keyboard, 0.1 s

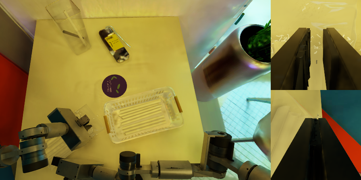R -264 685 -53, -90 41 16, -40 -91 7, 0. L -170 699 80, 20 97 17, 65 0 -76, 11. Camera 750, 4 94 32, 100 -5 0

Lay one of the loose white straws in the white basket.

L> d2 r2 w2 x3
